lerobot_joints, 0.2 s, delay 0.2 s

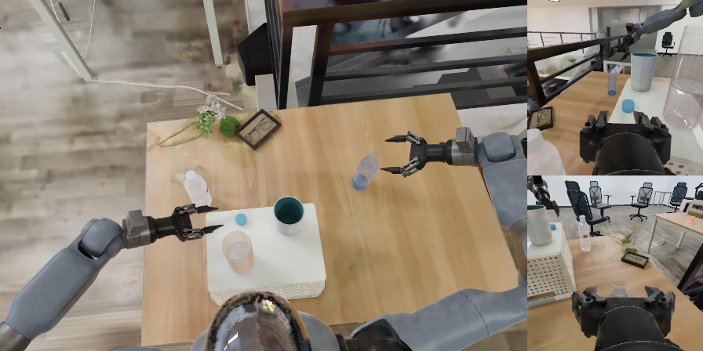R joints -126 -19 70 62 78 18 -73, 524 -408 238, 33 78 -53, 93 -36 5, 93. L joints -3 -7 50 -117 -64 2 41, 382 93 245, 20 -90 -38, -98 -22 0, 50. Camera 37 -15 1250, 41 -3 -91, -11 -99 -2
{"right_j1.pos": -125.9, "right_j2.pos": -19.1, "right_j3.pos": 69.9, "right_j4.pos": 61.6, "right_j5.pos": 77.7, "right_j6.pos": 17.7, "right_j7.pos": -72.8, "right_grip.pos": 90, "left_j1.pos": -2.8, "left_j2.pos": -6.9, "left_j3.pos": 49.8, "left_j4.pos": -116.5, "left_j5.pos": -63.7, "left_j6.pos": 2.4, "left_j7.pos": 41.1, "left_grip.pos": 48}

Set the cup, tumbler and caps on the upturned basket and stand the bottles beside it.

{"right_j1.pos": -125.3, "right_j2.pos": -22.8, "right_j3.pos": 70.9, "right_j4.pos": 65.1, "right_j5.pos": 77.9, "right_j6.pos": 17.2, "right_j7.pos": -72.8, "right_grip.pos": 96, "left_j1.pos": -4.1, "left_j2.pos": -7.7, "left_j3.pos": 48.9, "left_j4.pos": -110.5, "left_j5.pos": -63.9, "left_j6.pos": 1.8, "left_j7.pos": 46.8, "left_grip.pos": 58}
